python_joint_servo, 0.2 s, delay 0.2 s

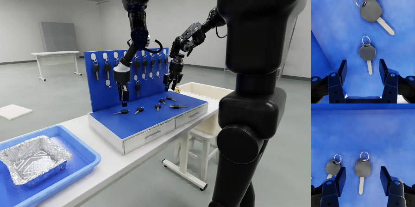R joints 76 -21 -17 73 -33 16 -36, 410 -122 130, 23 8 -97, -5 -99 -9, 55. L joints -69 14 7 -59 -2 19 41, 441 188 127, 17 -8 -98, -89 40 -19, 56. Camera -186 624 410, 64 -67 -36, -72 -69 0
right.servo_j([1.328, -0.373, -0.293, 1.278, -0.576, 0.277, -0.623])
right.gripper.move(0.055)
left.servo_j([-1.208, 0.240, 0.121, -1.027, -0.043, 0.326, 0.712])
left.gripper.move(0.056)

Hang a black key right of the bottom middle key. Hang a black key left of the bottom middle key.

right.servo_j([1.391, -0.312, -0.403, 1.222, -0.453, 0.272, -0.595])
right.gripper.move(0.056)
left.servo_j([-1.260, 0.186, 0.214, -0.951, -0.188, 0.325, 0.699])
